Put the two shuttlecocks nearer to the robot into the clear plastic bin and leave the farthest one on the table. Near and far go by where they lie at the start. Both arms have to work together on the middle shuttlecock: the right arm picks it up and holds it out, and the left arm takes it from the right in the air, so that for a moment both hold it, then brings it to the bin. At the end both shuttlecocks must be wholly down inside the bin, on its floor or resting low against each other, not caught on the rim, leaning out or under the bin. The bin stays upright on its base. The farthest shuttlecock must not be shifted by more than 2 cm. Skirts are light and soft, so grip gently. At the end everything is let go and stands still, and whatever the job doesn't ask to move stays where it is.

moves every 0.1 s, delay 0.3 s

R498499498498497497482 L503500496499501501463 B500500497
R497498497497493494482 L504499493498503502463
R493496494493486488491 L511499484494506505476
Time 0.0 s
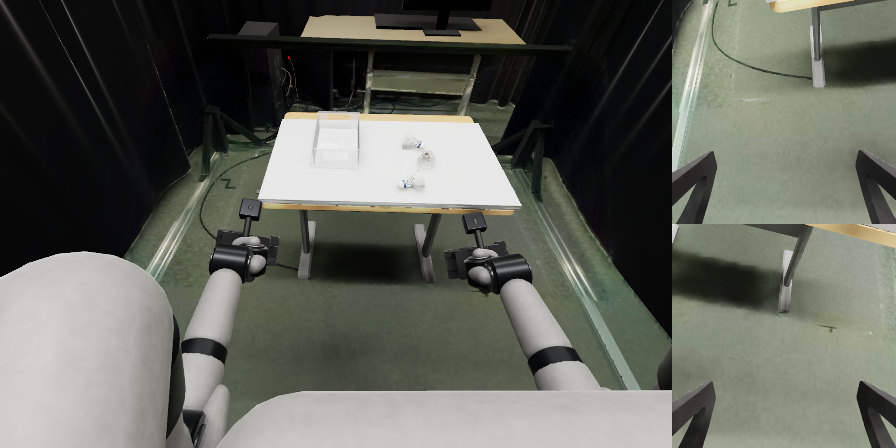C546 R586659380511570571598480505089e578600265 L452651385491565575598518497089e459600267

R494492492491480483500 L513500476491508507500
R493489492490476480500 L516500472490510507500
R495490491489475480500 L515500471490511507500
R496490491489474480500 L515500471490512507500
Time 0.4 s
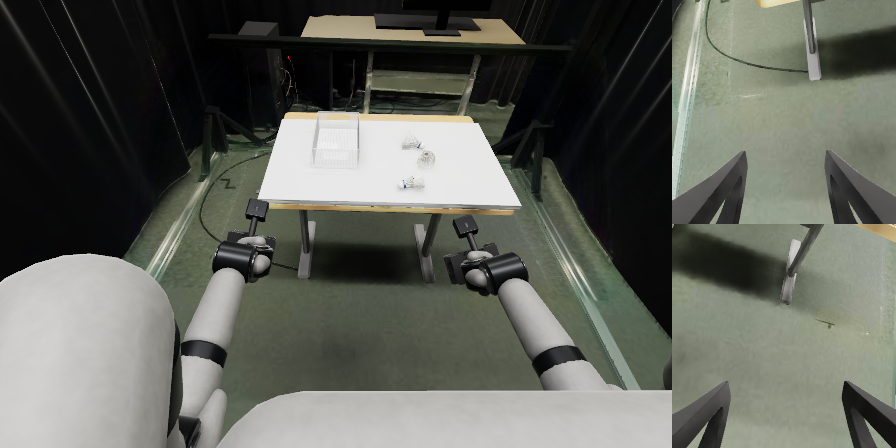C546 R582659377509575566592469523070e584597266 L458650380493570571597521488051e456599264

R497488492490474481500 L516500471490512507500
R497488492490474482500 L516499472490512507500
R497489492489473483500 L516498473490512507500
R497489492490472484500 L515496475491513506500
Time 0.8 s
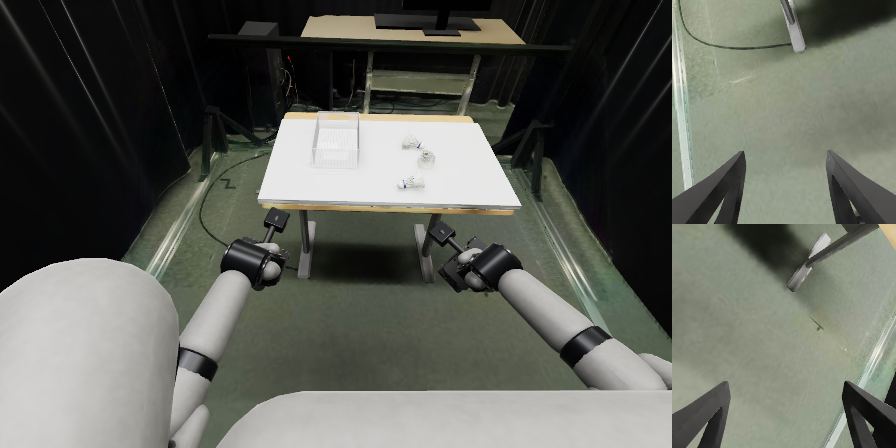C546 R576657372507583556566455559070e595587270 L467650368498579561592526469051e450598261

R498488493490472485500 L515494477492513505500
R498490491490472485500 L514495476492513505500
R497490491490472486500 L516496475492513504500
R497490492490471488500 L516495475492513504500
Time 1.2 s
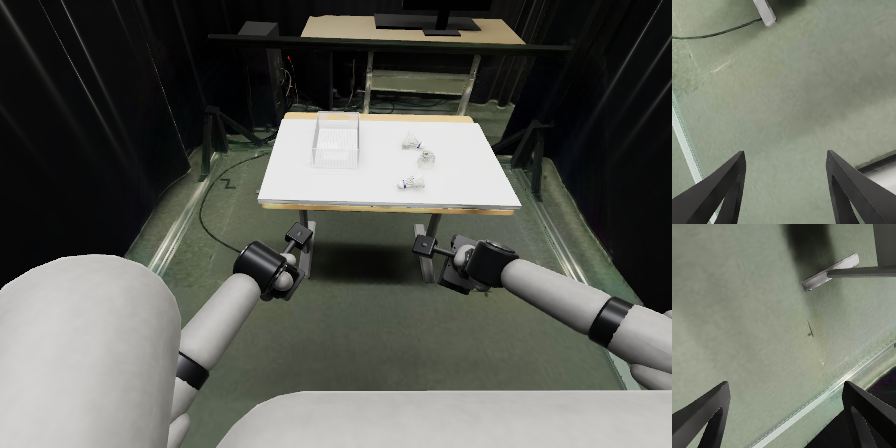C546 R571655367504589545527456585070e603573277 L475650356502587549582527450051e443594261

R498490492490471489500 L516495476492513504500
R499491491491470489500 L517495476492514503500
R497492489490470490500 L516495477492514502500
R497493488490470491500 L516495476492514501500
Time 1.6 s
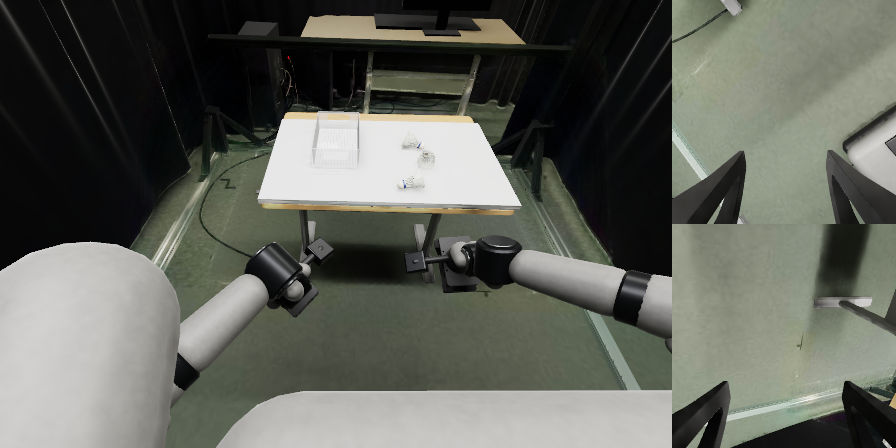C546 R566652363502594535488466593070e605563281 L483649346505592539571524434051e438589263

R497492489490470492500 L516495476493514501500
R497493488490470493500 L517495476493514501500
R496494488491469494500 L517495476493514501500
R495494488491469495500 L517495478493514500500
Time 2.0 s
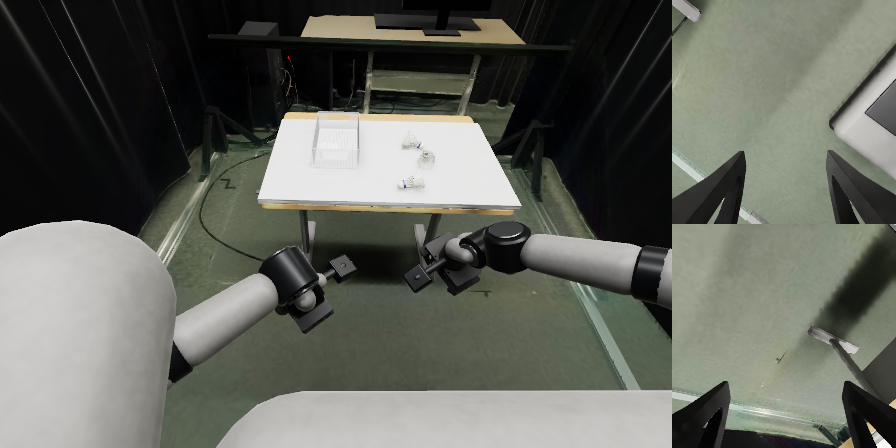C546 R561650358500598521441483579070e606554285 L493648334511596525554515417051e435581269

R492494488491468496500 L517495478493514499500
R492494490492471498500 L514495481494512499500
R493494491493475499500 L513496484496511499500e499480515
R496495495495483499500 L509497490497508499500e500484512
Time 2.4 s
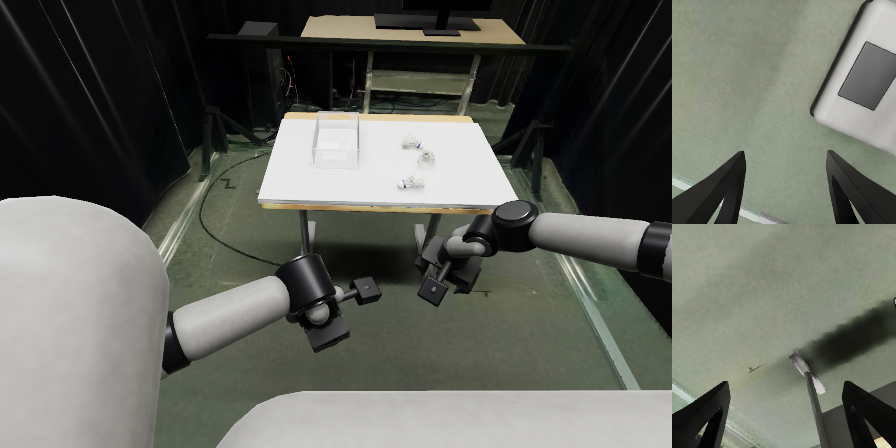C546 R559648353500600508412496547070e604550288 L502647322515598511535505407051e433574274

R497496499498489499500 L504498497499504500500
R500497501499495500500 L502498503
R502498500 L501499503
R503498501 L499500502
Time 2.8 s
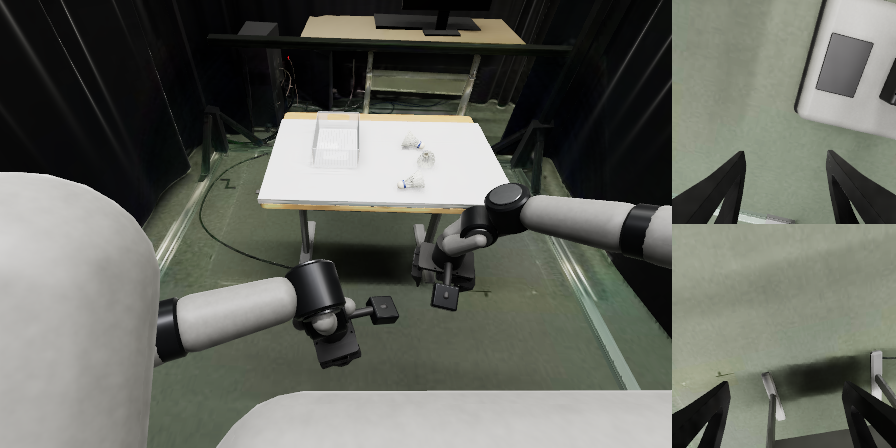C546 R556647350500600500403500523070e601549291 L506646316517599504525499403051e433569278

R502498500 L499500503
R502498500 L499500503
R502498500
R502499500
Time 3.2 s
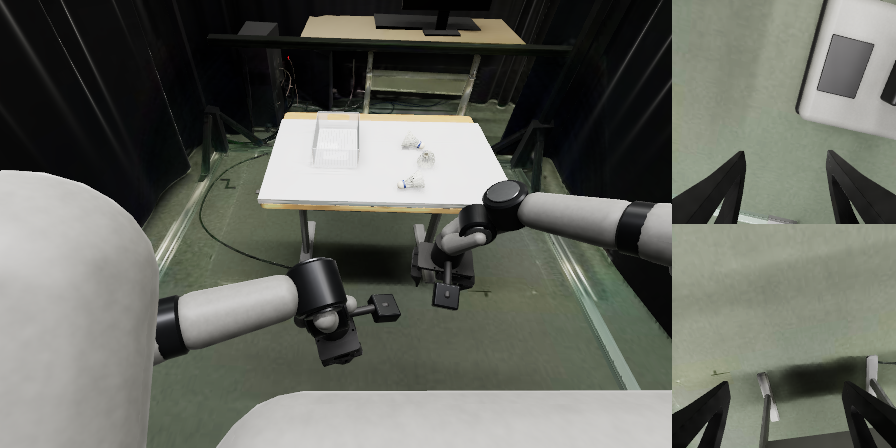C546 R556647350500600500402500522070e600549292 L506646316517598504524500403051e433569278

hold
hold
hold
hold
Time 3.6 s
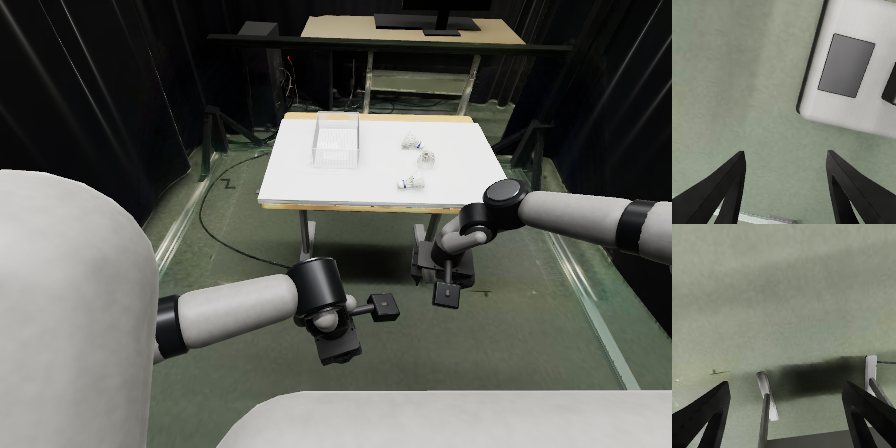C546 R556646350500600500402500522070e600549292 L506646316517599504524500403051e433569279

B505498500
B509497500
B514495500
B517494500
B518493500
B519493500
B519493500
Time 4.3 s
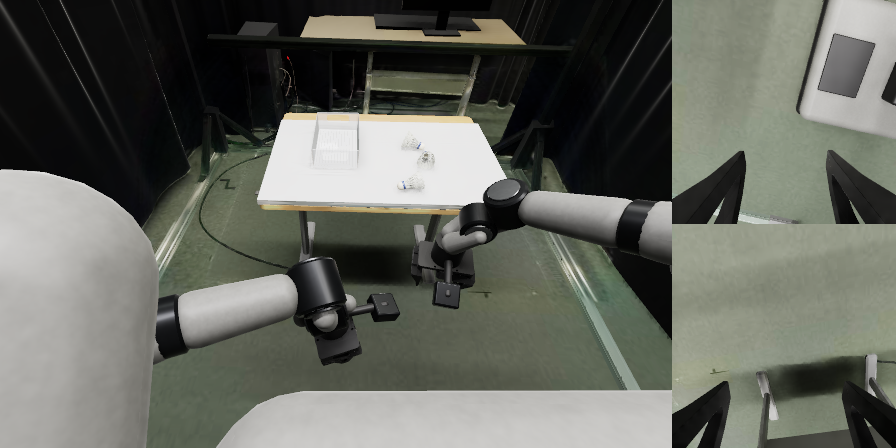C546 R556646351500600500402500522070e601549293 L507646318517598504524500403051e434569280

B519493500
B519492500
B519492500
B519492500
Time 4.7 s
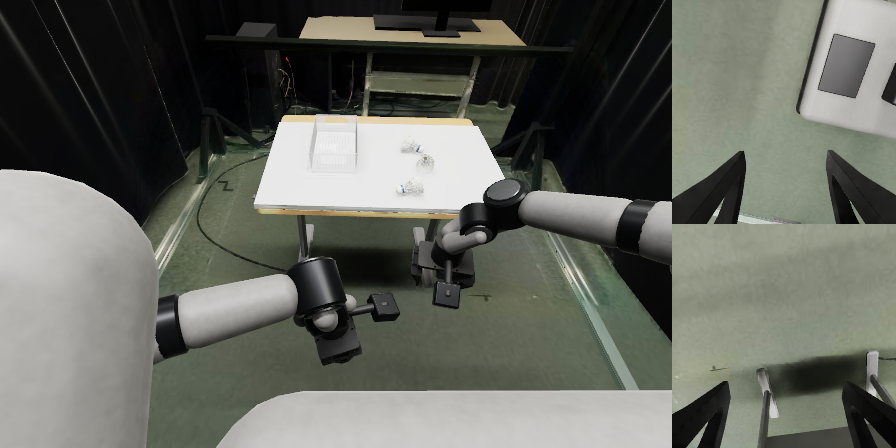C546 R551652351500600500402500521070e595554294 L501651318517598504525500403051e428575279

B519493500
B518493500
B518493500
B518493500
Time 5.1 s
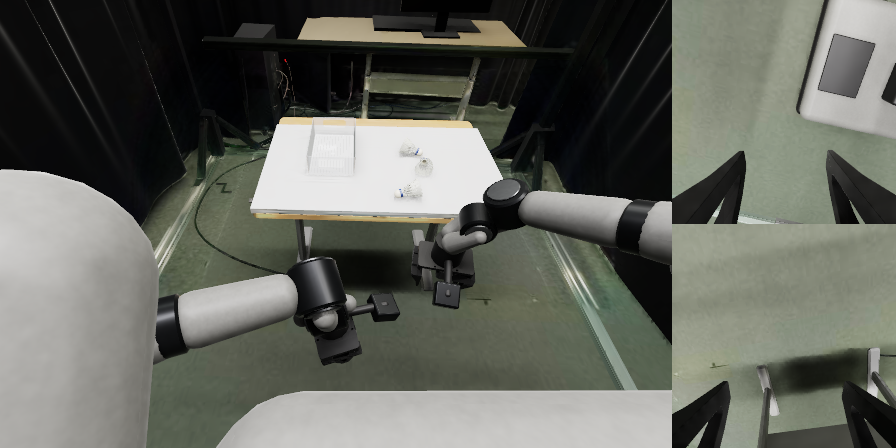C546 R549653350500600500403500522070e593555291 L499652317517598504523500403051e426576279

B519493500
B519493500
B519493500
B519492500
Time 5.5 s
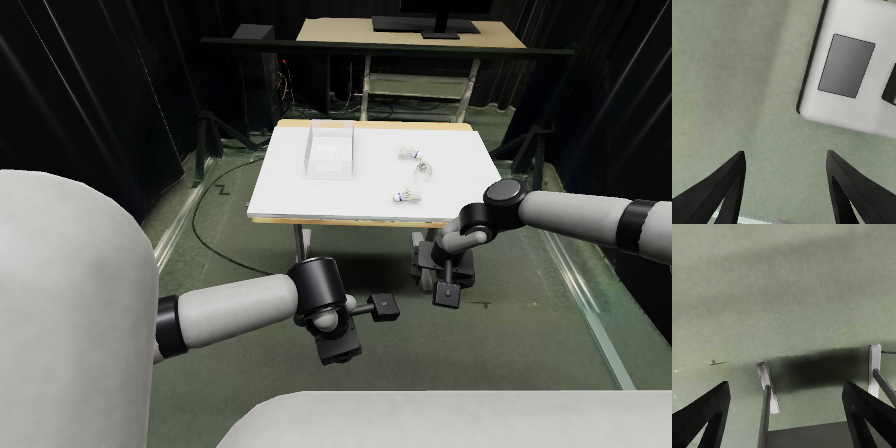C545 R554650352500600500402500522070e598553294 L504650319517598504524500403051e431573281

B519492500
B519492500
B519493500
B518493500
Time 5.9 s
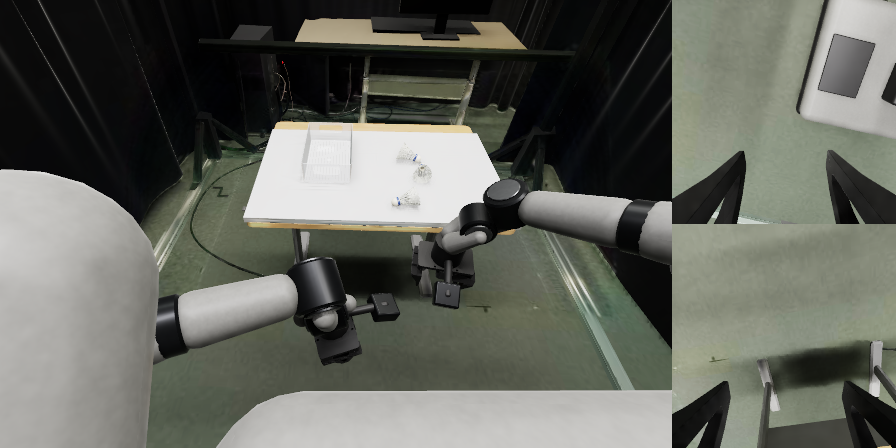C546 R548650347500600500402500522070e592552289 L498649314517598504524500403051e425573276

B518493500
B518493500
B519493500
B519493500
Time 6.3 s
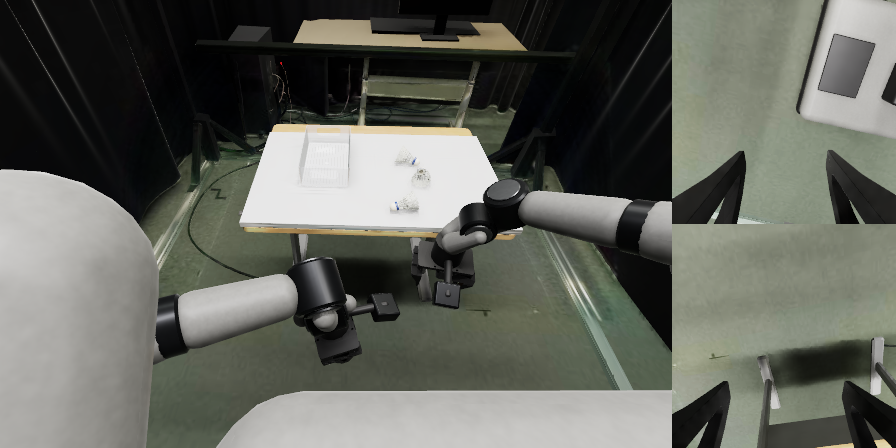C546 R552651350500600500402500521070e597553292 L503650316517598504524500403051e430573279

B519493500
B519492500
B519492500
B519492500
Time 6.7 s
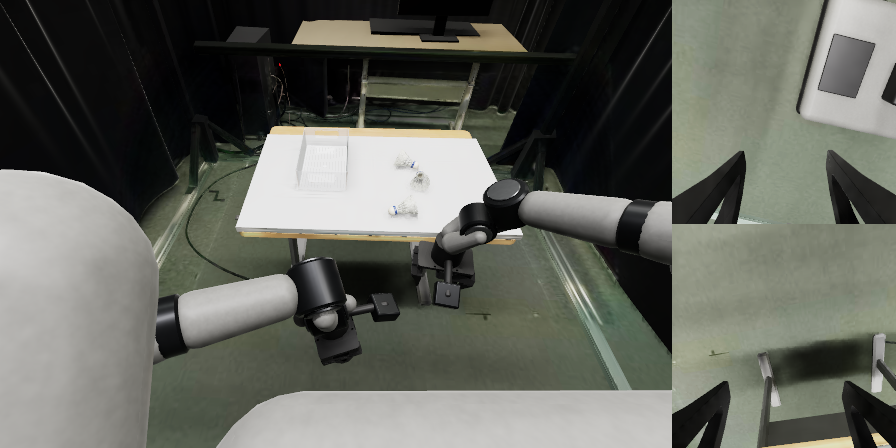C545 R553648353500600500402500521070e598550295 L504647320517598504524500403051e431570282

B519493500
B518493500
B518493500
B518493500
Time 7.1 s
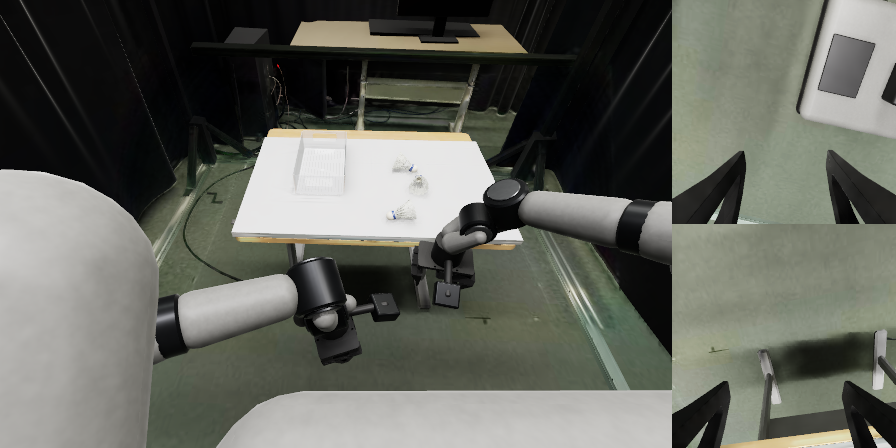C545 R551648352500600500402500522070e595550294 L501647319517598504524500403051e428570281

B519493500
B519493500
B519493500
B519492500
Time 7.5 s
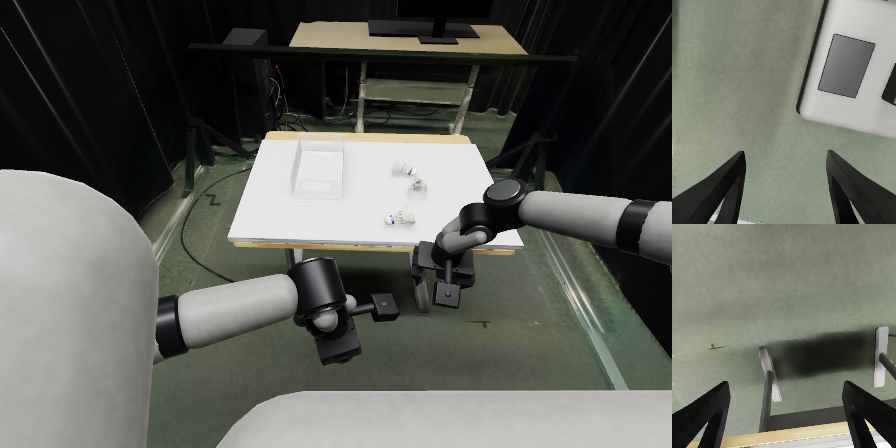C545 R556649353500600500402500522070e600551295 L506648320517598504524500403051e433571283

B519492500
B519492500
B519493500
B519493500
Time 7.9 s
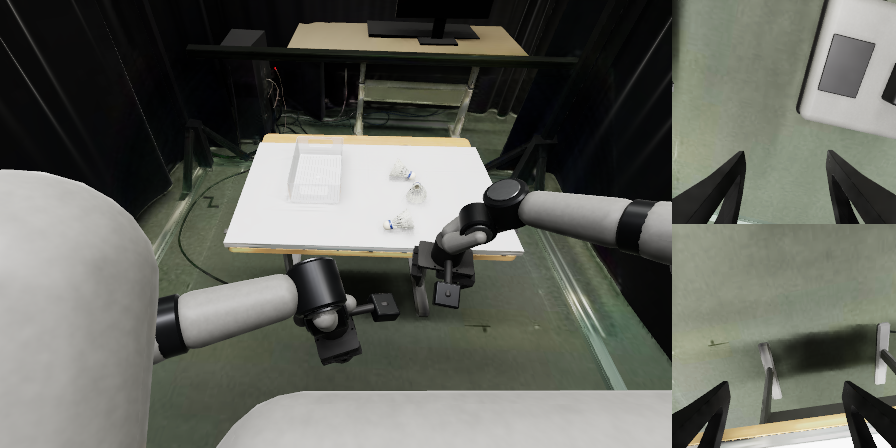C545 R553650353500600500402500522070e597552295 L503649319517598504524500403051e430572282

B518493500
B518493500
B518493500
B519493500
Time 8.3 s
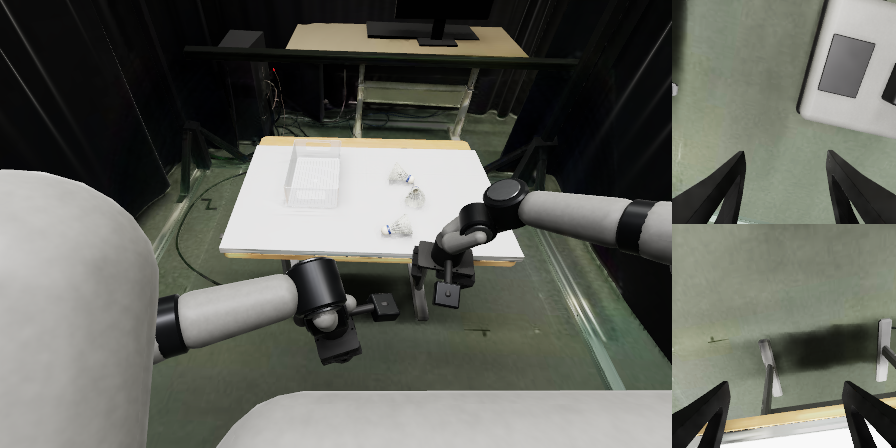C546 R553648351500600500402500522070e597550293 L503647318517598504524500403051e430571280

B519493500
B519493500
B519492500
B519492500
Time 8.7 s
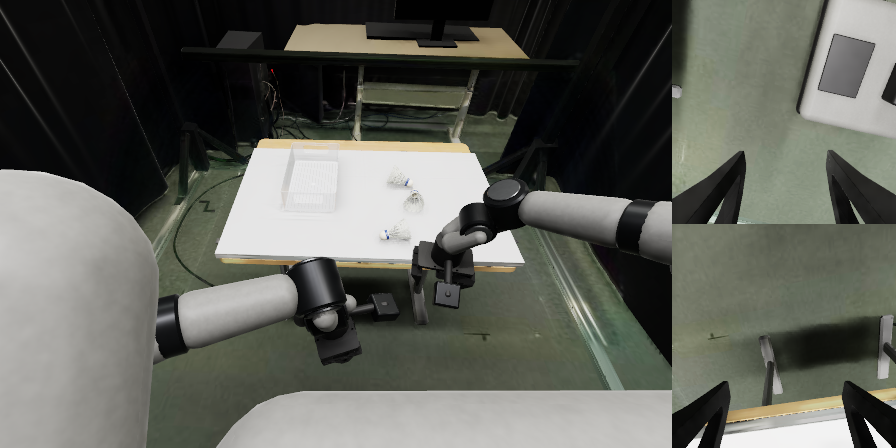C545 R554653357500600500402500521070e599555299 L505652323517598504525500403051e432575284

B519492500
B519493500
B518493500
B518493500
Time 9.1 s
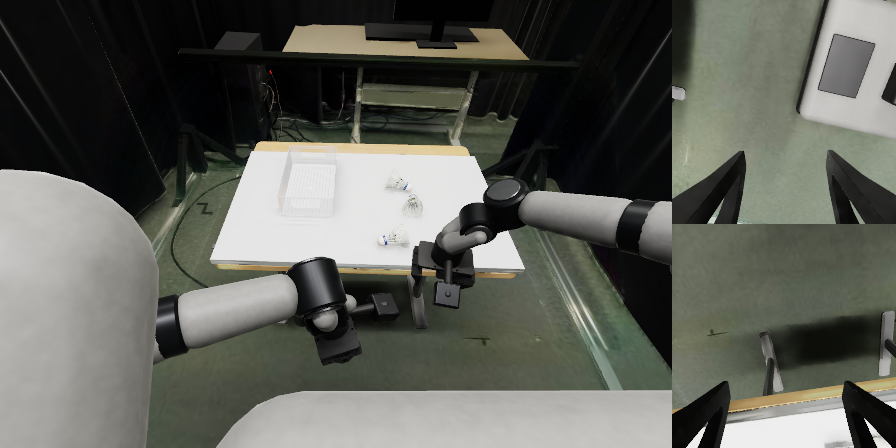C546 R555651351500600500402500521070e599553293 L505650318517598504524500403051e432573280

B518493500
B519493500
B519493500
B519493500
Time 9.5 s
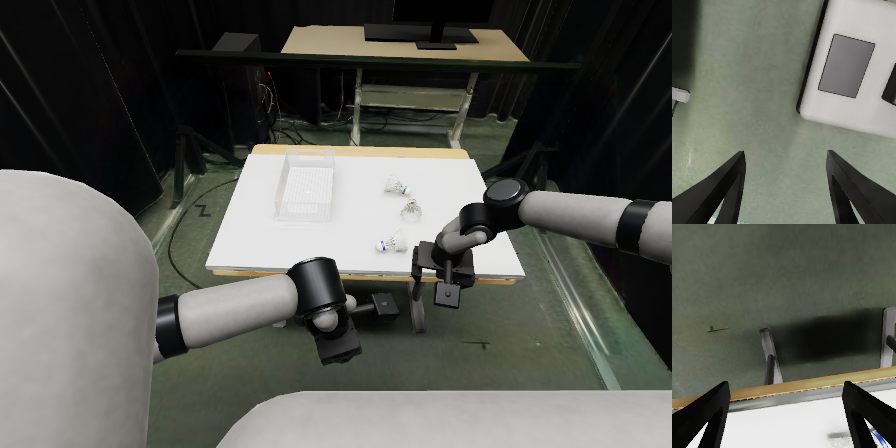C545 R553650353500600500402500521070e598552295 L504650319517598504525500403051e431573281

B519492500
B519492500
B519492500
B519493500
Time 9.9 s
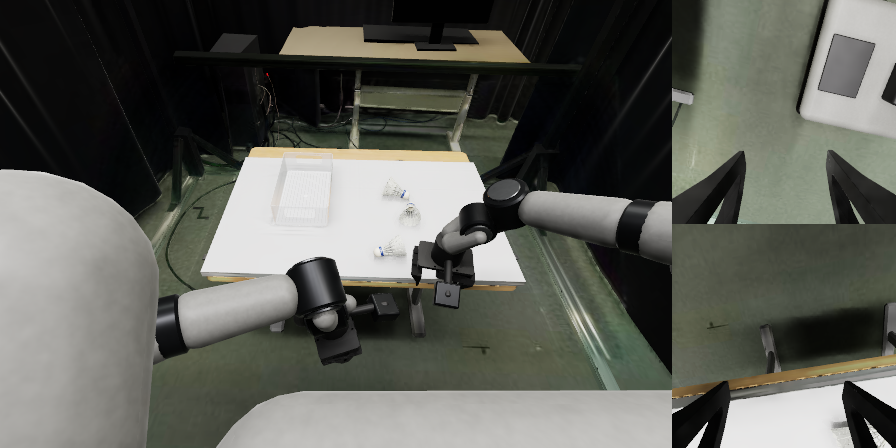C546 R555650350500600500402500522071e598552292 L504650317517598504524500403051e431573279

B519493500
B518493500
B518493500
B518493500
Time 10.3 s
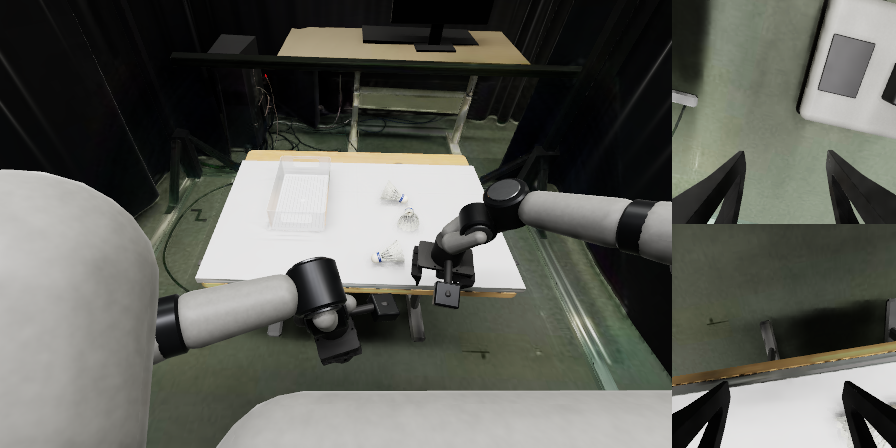C546 R555651351500600500402500522071e599553293 L505650318517598504524500403051e432573280

B519493500
B519493500
B519492500
B519492500
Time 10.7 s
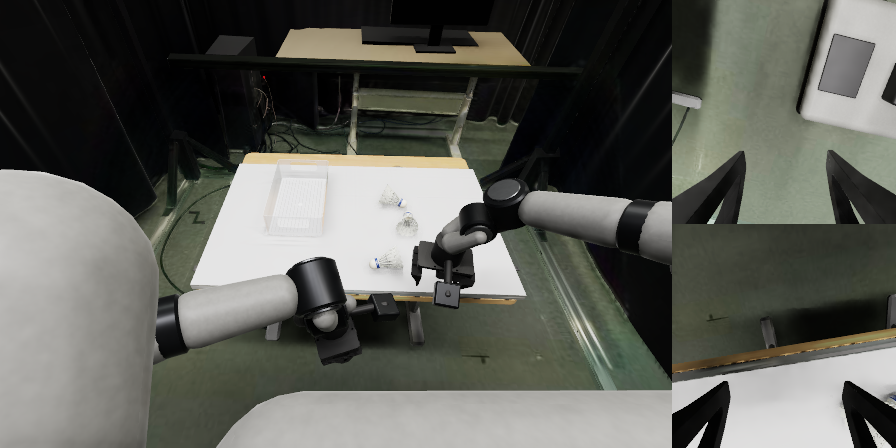C546 R555653351500600500403500522071e599556293 L505653318517598504523500403051e432576281

B519492500
B519493500
B519493500
B518493500
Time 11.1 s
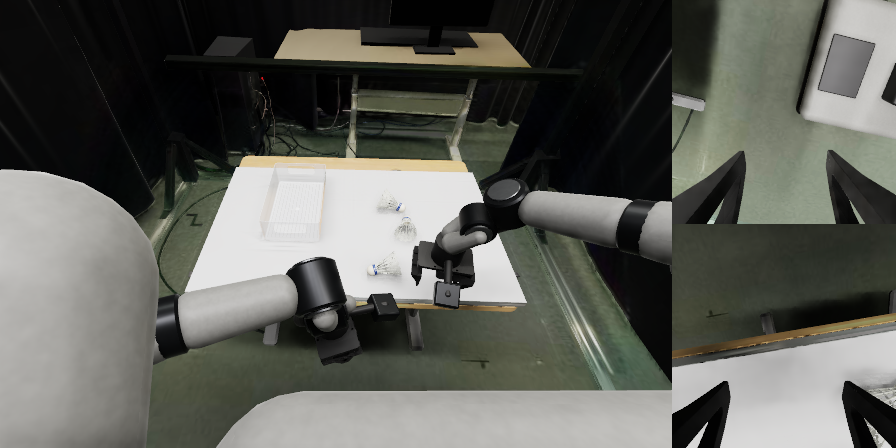C545 R553647353500600500402500521071e598550295 L503647319517598504525500403051e431570281

B518493500
B518493500
B519493500
B519493500
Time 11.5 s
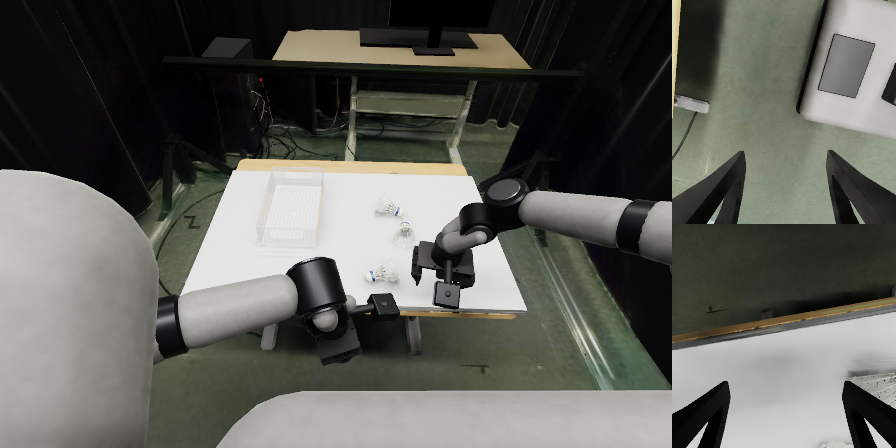C546 R554649353500600500402500521071e599552295 L504649319517598504525500403051e432572280

B519492500
B519492500
B519492500
B519493500
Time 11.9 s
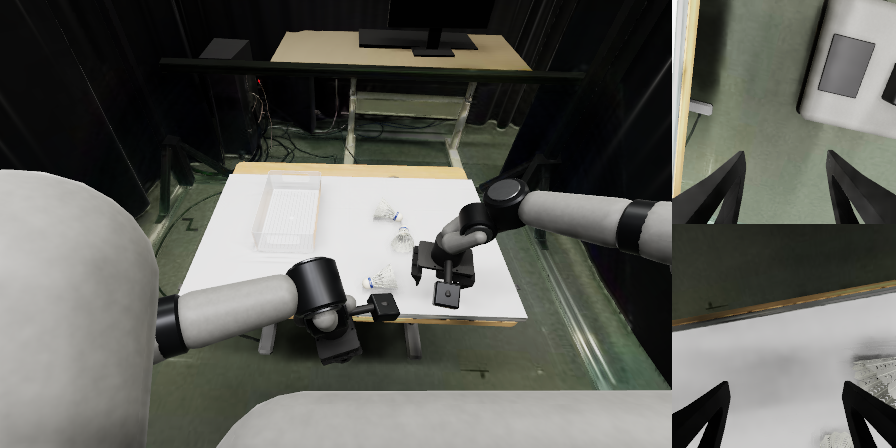C546 R553651350500600500402500522071e598553292 L503650316517598504524500403051e431574278

B519493500
B518493500
B518493500
B518493500
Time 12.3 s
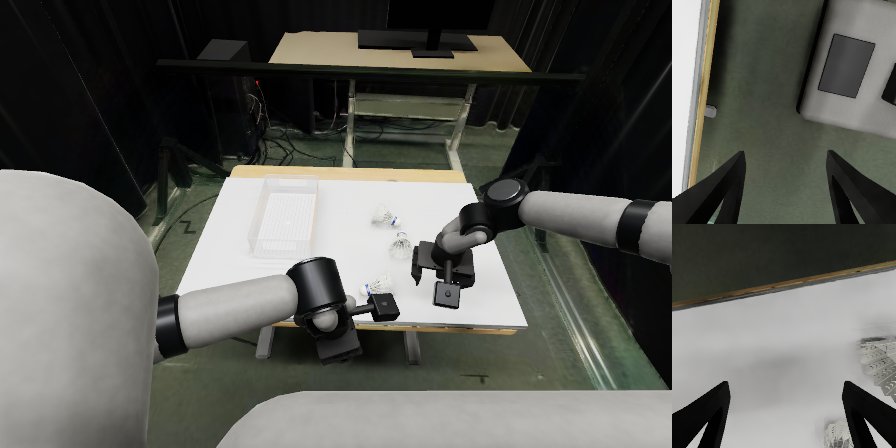C546 R548653350500600500402500521071e593556292 L499653316517598504525500403051e426576277

B519493500
B519493500
B519493500
B519492500
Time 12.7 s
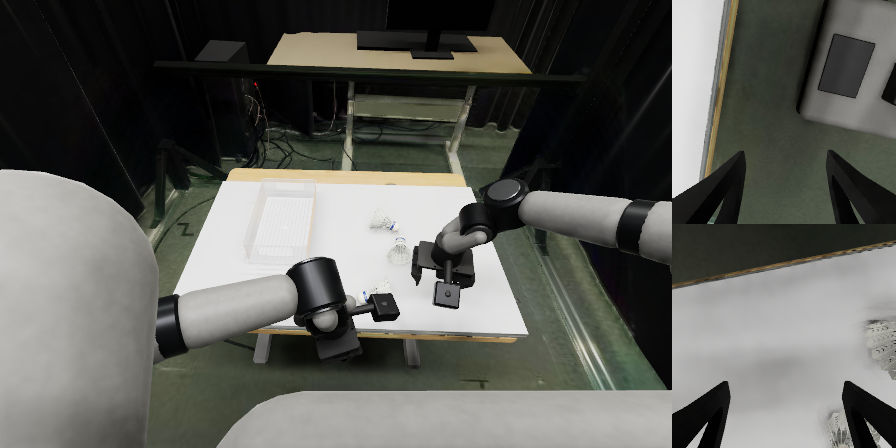C545 R556650352500600500402500521071e600552294 L506649318517598504524500403051e433572280

B519492500
B519492500
B519493500
B519493500
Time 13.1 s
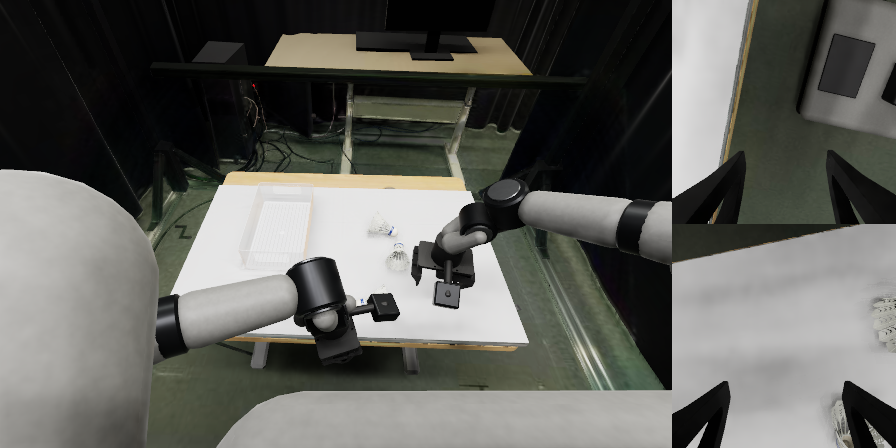C545 R552648352500600500402500522071e596551294 L502648319517598504524500403051e429571282

B518493500
B518493500
B518493500
B519493500
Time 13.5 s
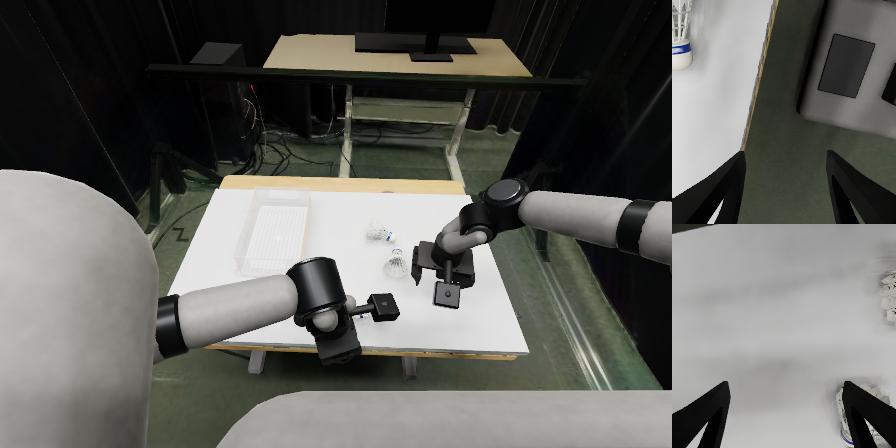C545 R552649354500600500402500522071e596551296 L502648321517598504524500403051e429571283

B519493500
B519492500
B519492500
B519492500
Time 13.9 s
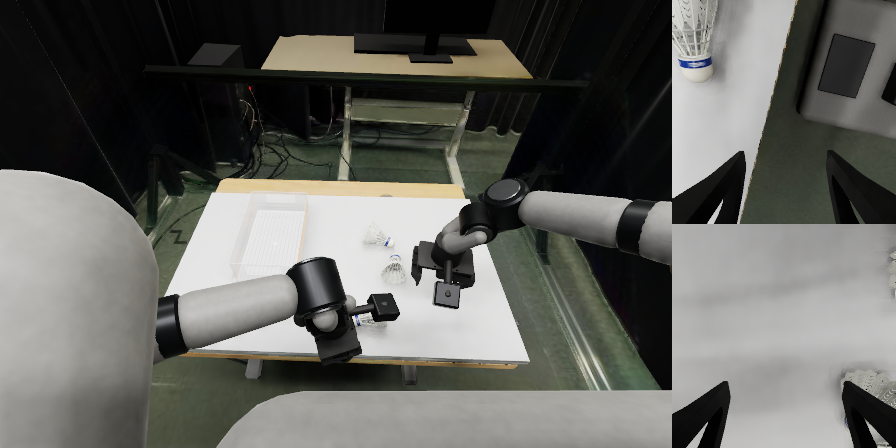C545 R553649352500600500402500521071e598552294 L503649318517598504525500403051e431572280

B519493500
B519493500
B518493500
B518493500
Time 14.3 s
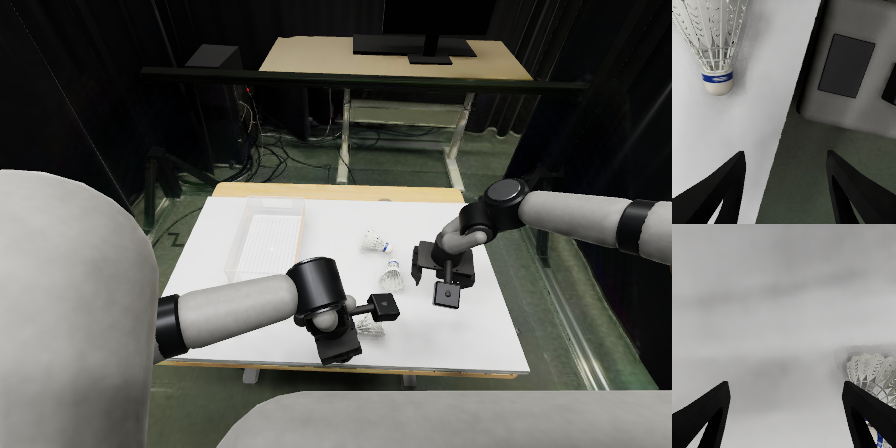C546 R553649349500600500402500521071e597551291 L503648316517598504524500403051e430572278

B518493500
B519493500
B519493500
B519493500
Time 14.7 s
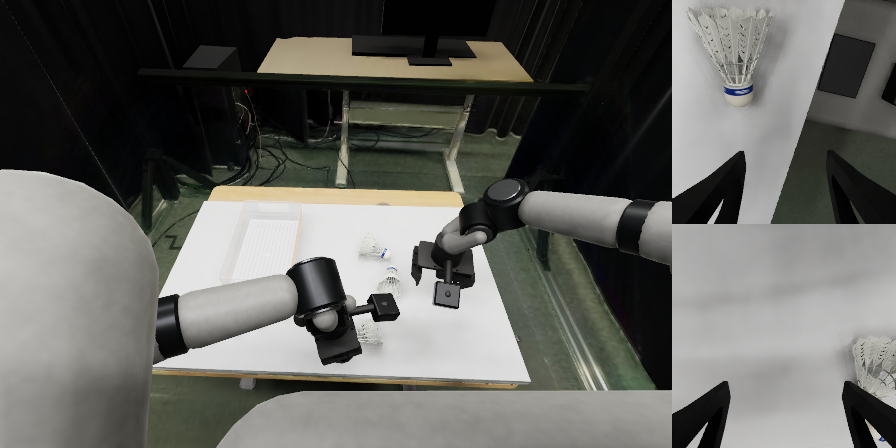C545 R554650353500600500402500522071e598552295 L504649319517598504524500403051e431573282

B519492500
B519492500
B519492500
B519493500
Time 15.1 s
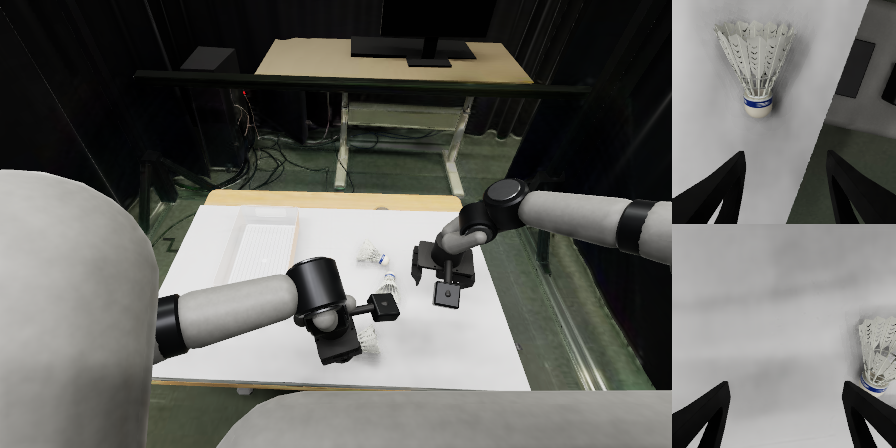C546 R551650349500600500402500521071e596552291 L502649315517598504525500403051e429572276

B519493500
B518493500
B518493500
B518493500
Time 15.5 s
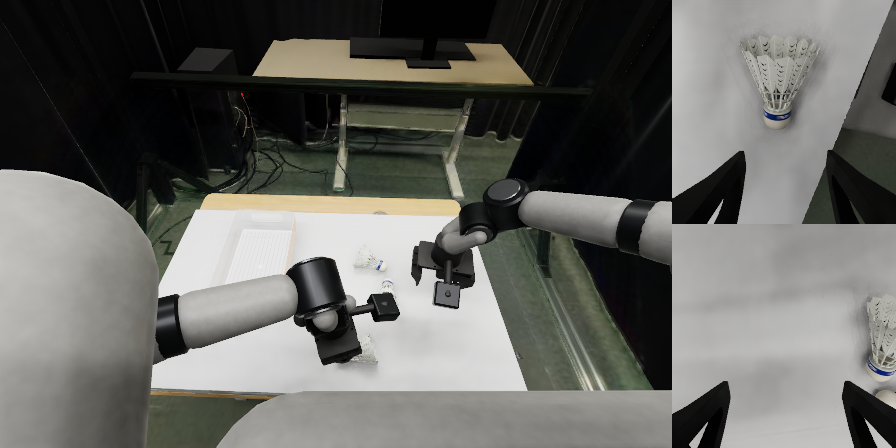C546 R554650352500600500402500522071e598552294 L504649319517598504524500403051e431573281

B514494500
B509496500
B505498500
hold
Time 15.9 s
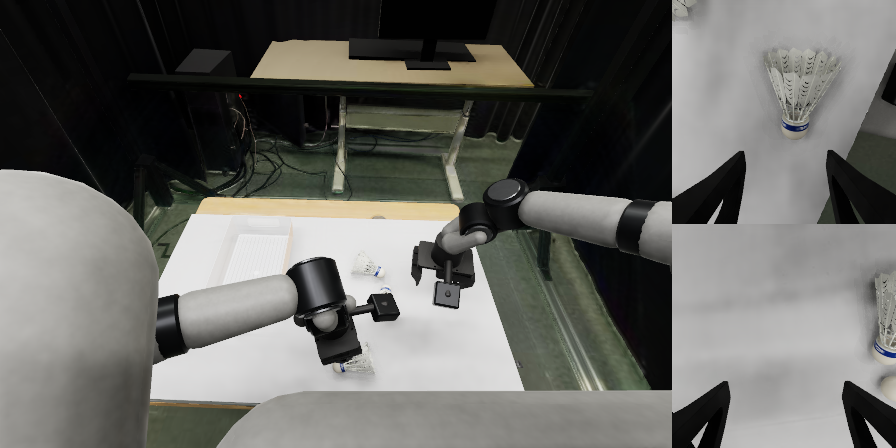C546 R552646352500600500402500520071e598549294 L503646318517598504526500403051e431569278

hold
hold
hold
L500505495500502499500
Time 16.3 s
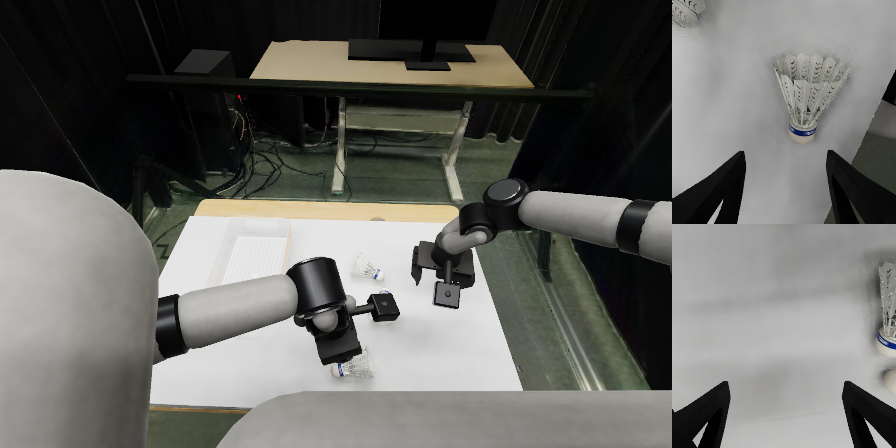C546 R556651347500600500402500522071e600553289 L506651314517598504524500403051e433574276

L499509491500504499500
L497523487499505500500
L494535488499504501500
L495534492499502501495
L500529492498501500495
L504520496499500499495
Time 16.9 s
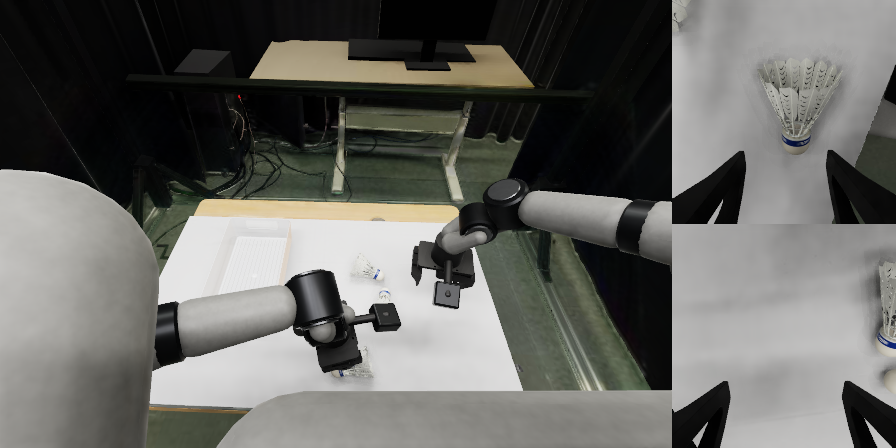C546 R556651347500600500402500522071e600553289 L505658312518598504518501402051e433575275

L503516498500500500495
L502511497500500500495
L502507499500500500495
L501503499500500499495
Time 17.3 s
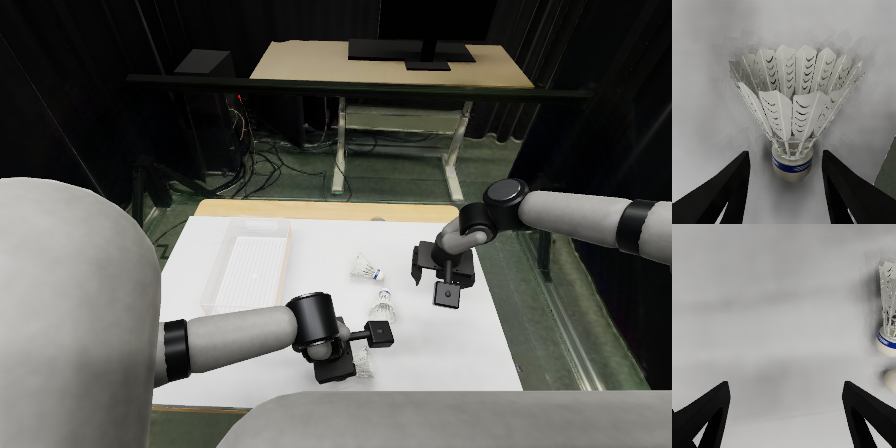C546 R556651347500600500402500522071e600553289 L505666310518598503517500402044e435577274

L501502499500500499495
L500501498
L499501498
hold
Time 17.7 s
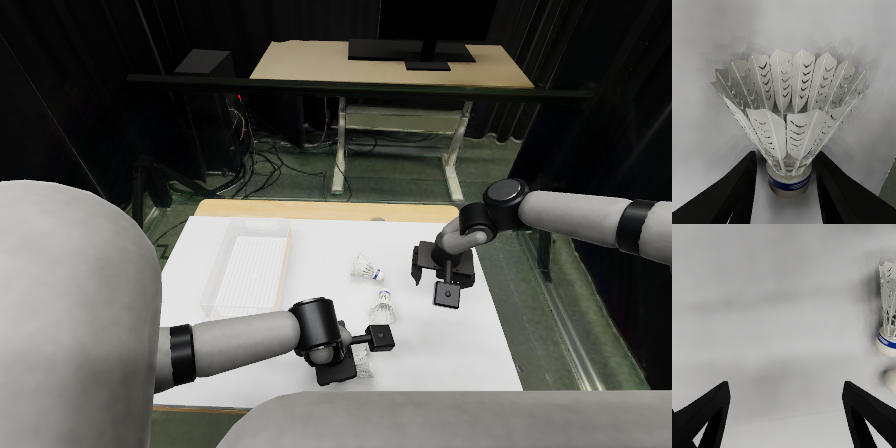C546 R556651347500600500402500522071e600553289 L506668310518598502517499401035e436579274

hold
hold
hold
hold
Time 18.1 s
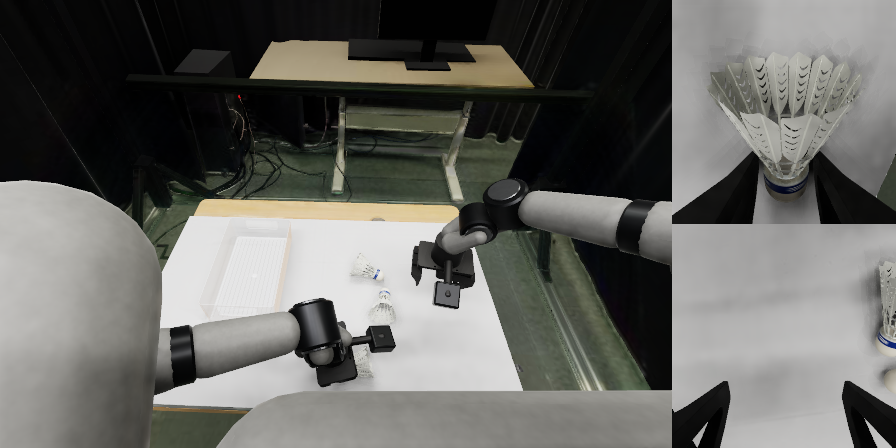C546 R556651347500600500402500522071e600553289 L506669309518598502517499401035e435579274

hold
hold
hold
L500500501500500500495
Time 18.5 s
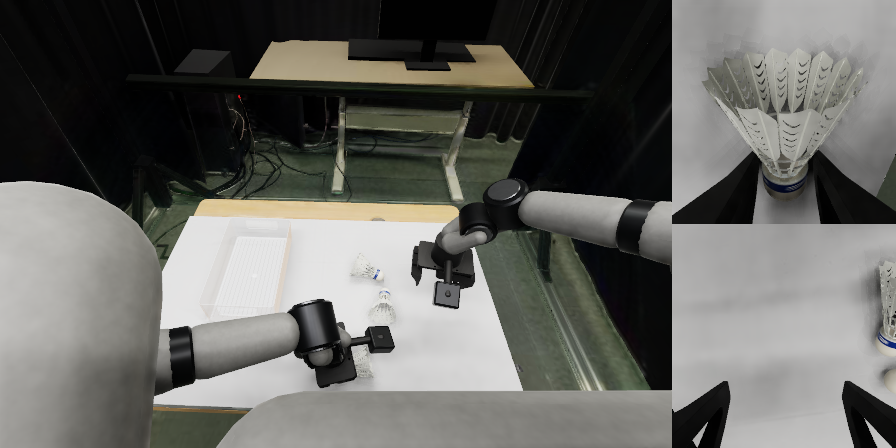C546 R556651347500600500402500522071e600553289 L506669309518598502517499402035e435579273

L500500501500500500495
L500500500500500500495
L501499500500500500495
L500500500500500500495
L500500500500500500495
L500500500500500500495
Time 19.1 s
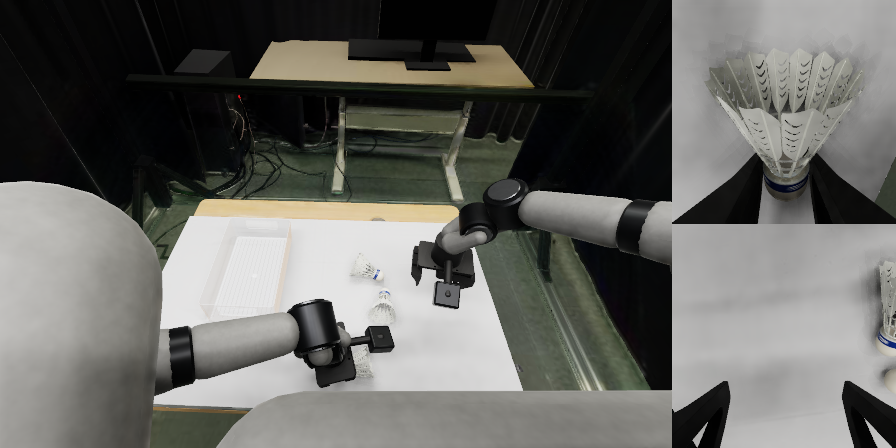C546 R556651347500600500402500522071e600553289 L506669309518598502517499402026e435579273

L500500500500500500495
L500500500500500500495
L501500500500500500495
L501490500500500500508
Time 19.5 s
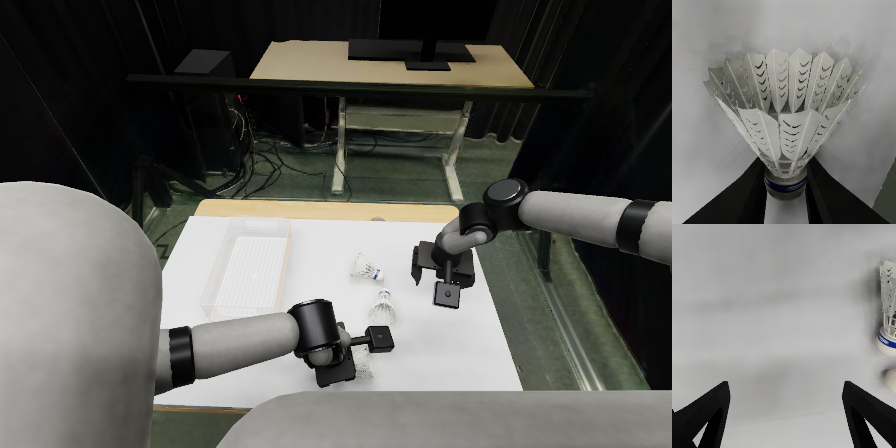C546 R556651347500600500402500522071e600553289 L506669309518598502517499402022e435579273

L501481500
R497500499 L497460502500498501500
R494500499 L492445506499496501500
R488499497 L480445524500487501500
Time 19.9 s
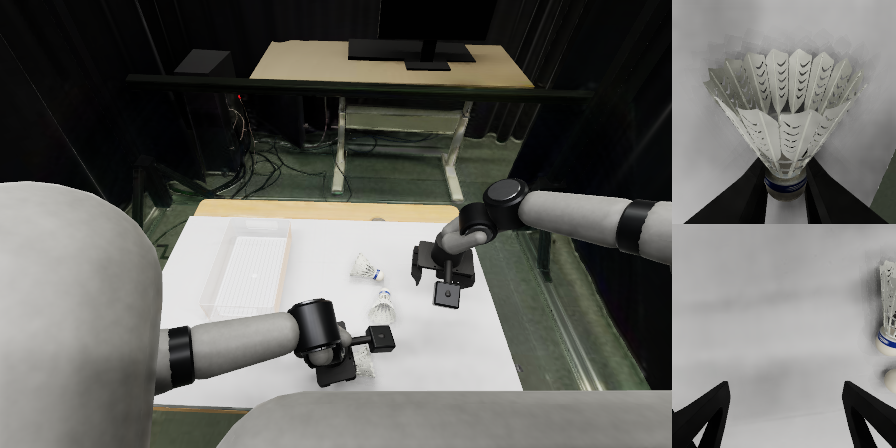C546 R556651347500600500402500522071e600553289 L507666309519598503517499401021e434577274

R481499496 L468454538499479503500
R475498495 L457476543498473504500
R474498495 L459493540497471502500
R475498494 L460502541497469501500
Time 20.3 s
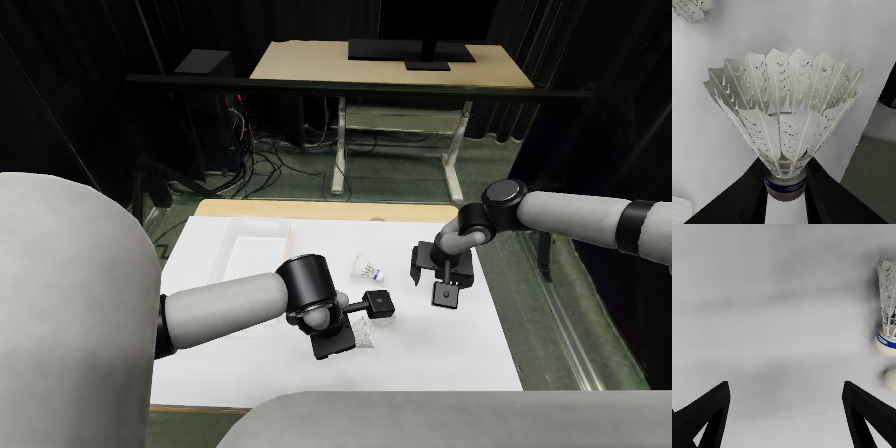C546 R554651346500600500403500522071e600554289 L500644320516598507534501406021e431574274

R476499494500500500500 L463503543497469500500e517520507
R476499494 L465501545498469499500e517510515
R475499493 L464499547499469499500
R475499492 L463495551501469499500
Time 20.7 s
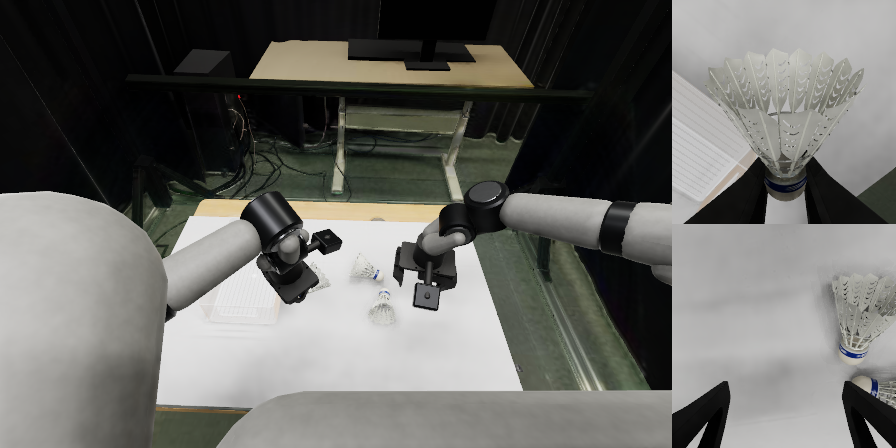C546 R545650346500600501403500522071e598555290 L481642340510599512571501430021e433579275

R475500492 L465495552501470498500
R477500493499501500500 L472496545501474497500
R479500493 L476495543502477498500
R484500493 L487495532502484499500
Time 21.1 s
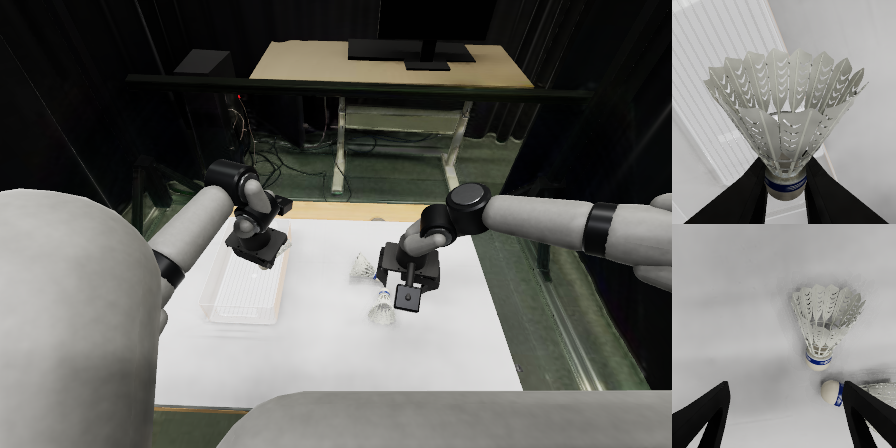C546 R538649345500600501403500522071e596556291 L465642357504599515593502464021e441582281

R489501494 L494494522502490499500
R494501495 L502495511502497499500
R496501496 L501497505
R497501496 L502498502
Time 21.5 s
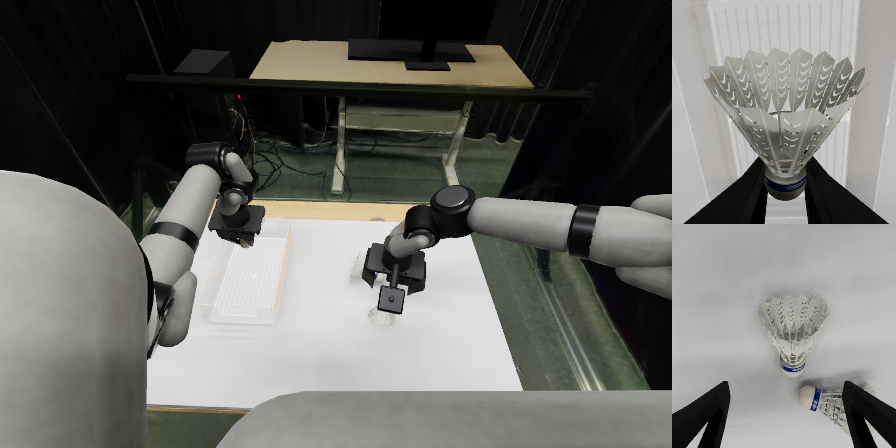C546 R531649344500600501403500523071e593558292 L454642372501599517600500494021e450580290

R497501496 L501498502
R497501496 L501498502
R497501496 L501498502
R497501497 L501498501
R498501498
